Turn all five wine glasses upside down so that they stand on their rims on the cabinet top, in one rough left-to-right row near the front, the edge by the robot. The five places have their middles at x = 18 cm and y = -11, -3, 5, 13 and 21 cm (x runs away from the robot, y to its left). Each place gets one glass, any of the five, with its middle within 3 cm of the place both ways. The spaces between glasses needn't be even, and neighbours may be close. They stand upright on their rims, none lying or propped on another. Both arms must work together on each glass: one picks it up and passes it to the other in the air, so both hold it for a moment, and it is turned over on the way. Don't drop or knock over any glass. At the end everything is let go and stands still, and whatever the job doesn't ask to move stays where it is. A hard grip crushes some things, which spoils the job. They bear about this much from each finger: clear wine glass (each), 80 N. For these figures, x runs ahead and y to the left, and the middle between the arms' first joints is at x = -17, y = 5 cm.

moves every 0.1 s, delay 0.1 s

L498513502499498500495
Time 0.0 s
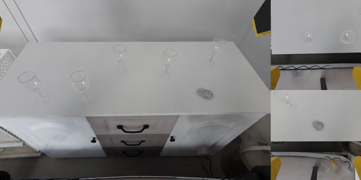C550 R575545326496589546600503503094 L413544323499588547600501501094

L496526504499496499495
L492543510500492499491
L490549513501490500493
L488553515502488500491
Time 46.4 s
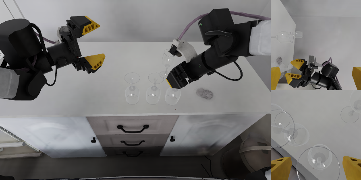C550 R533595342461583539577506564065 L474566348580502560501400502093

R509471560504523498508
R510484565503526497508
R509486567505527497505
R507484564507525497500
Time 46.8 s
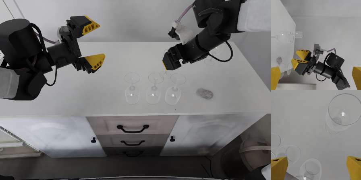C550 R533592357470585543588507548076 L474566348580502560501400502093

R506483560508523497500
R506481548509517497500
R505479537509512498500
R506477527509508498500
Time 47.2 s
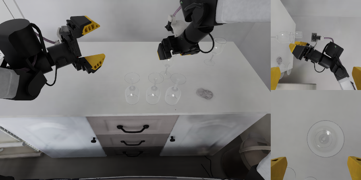C550 R533595370480586547595505530077 L474566348580502560501400502093

R505475523510505498500
R504476521509504498500
R504476520509503498500
R503476520509502498500
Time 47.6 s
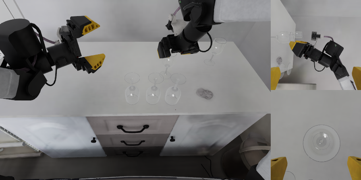C550 R533594371482586548596505527077 L474566348580502560501400502093

R504477520509502498500
R503480516508502498500
R503488510505501499500
R502494505
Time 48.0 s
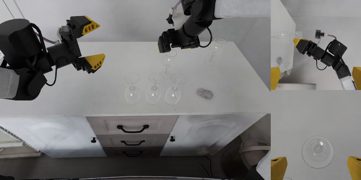C550 R534590375484583553597502526077 L474566348580502560501400502093

R501496503
R501497502
R501498502
hold
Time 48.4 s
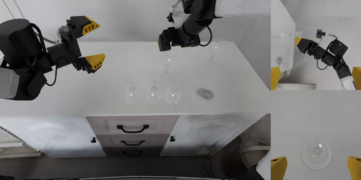C550 R534589376484583554597502525077 L474566348580502560501400502093

hold
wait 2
R499514500499500500500
R498528500498500500500
R498547499496500499500
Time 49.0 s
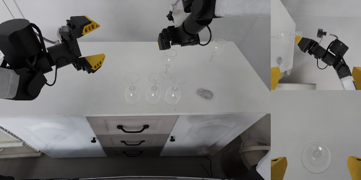C550 R533588378484581557597502526077 L474566348580502560501400502093

R499565495492500498500
R501565493492500498500
R501556493493500498500
R501537493495500499500
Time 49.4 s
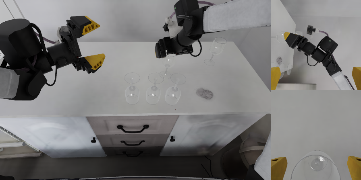C550 R532602381484581557597502526077 L474566348580502560501400502093

R501525493497500499500
R501518491497500499500
R502517490496500499500
R502517488495500499500
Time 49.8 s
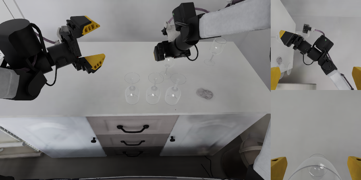C550 R532605383483580558597502526077 L474566348580502560501400502093

R502517488495500499500
R502517489495500499494
R502517489495500499494
R502517489495500499488
R502515490495500499488
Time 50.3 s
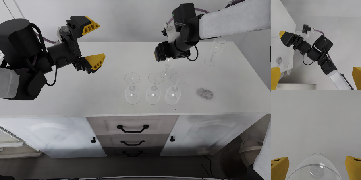C550 R532606382484580557597502526069 L474566348580502560501400502093

R501504495498500499488
R499493499500500500488
R498476503503500501488
R498460506504500501488
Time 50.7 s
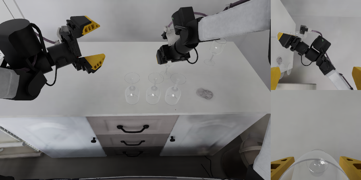C550 R533608380484582555597502525056 L474566348580502560501400502093

R493449502503501509494
R486438501503502517494
R479428497503504527494
R472423494502506535504
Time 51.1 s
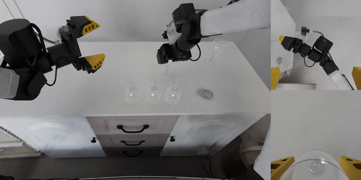C550 R531605376481585549597508525056 L474566348580502560501400502093

R469424489500508542500
R467428484497508547500
R466436477494508549500
R465445470491507549500
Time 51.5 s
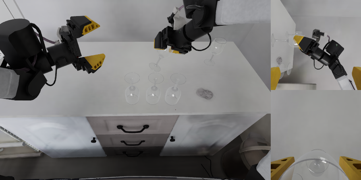C550 R523588374455574551589543517056 L474566348580502560501400502093

R465451467489507549500
R466453465487507549500
R468459465485507547500
R470464466484506545500
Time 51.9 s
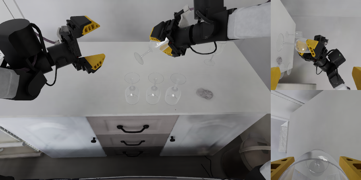C550 R514576367429545555556582505056 L474566348580502560501400502093

R470470469485504542500
R472475472485504539500
R475478477488503533500
R476479480492502529500
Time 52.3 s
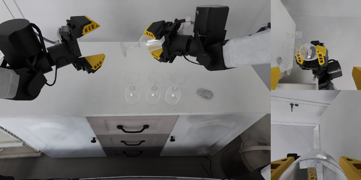C550 R506571360420520557524597499056 L474566348580502560501400502093

R482479486497501521500
R487484491498501515500
R494491496497501508500
R497493499498501505500
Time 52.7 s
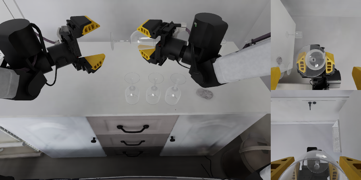C550 R500565355417503556503600499056 L474566348580502560501400502093

R499494500499501503500
R498494499
R498495499
R498494499
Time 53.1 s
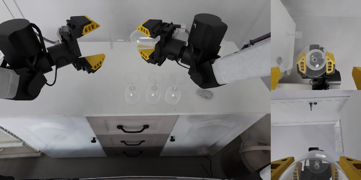C550 R500565355418502557501600497056 L474566348580502560501400502093

R499494499
R500495499
R500495499
R500496499
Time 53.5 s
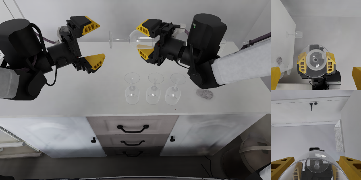C550 R499564355418502557500600497056 L474566348580502560501400502093

R500496499
R500496499
R500497499
R500497499
R500497499
R500497499
R500497500
R500497500
R500498500
hold
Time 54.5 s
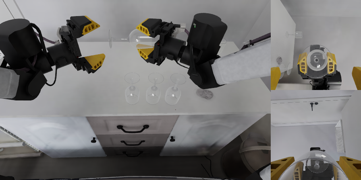C550 R499564355418501557500600497056 L474566348580502560501400502093

hold
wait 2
L507499505
L515497510
L521498515
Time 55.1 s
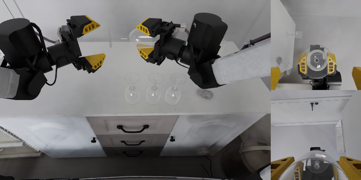C550 R499564355418501557499600498056 L475565349580502560501400502093

L523504518
L518508516
L513508513498498500500
L506506509498498500494
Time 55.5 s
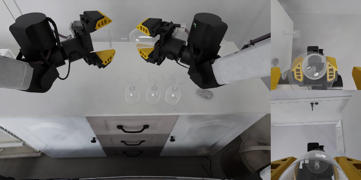C550 R499564355418501557499600498056 L482564352581501558501400501093

L504506506498499500494
L502505504499499500488
L502506504498499500488
L502506504498499500488
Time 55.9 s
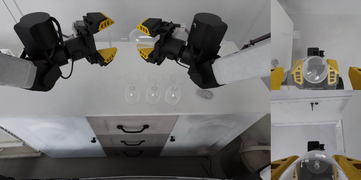C550 R499564355418501557499600498056 L483564353581502559501400501078

L503505504499499500488
L502504503499499500488
L501502502499499500488
L500500501500499500488
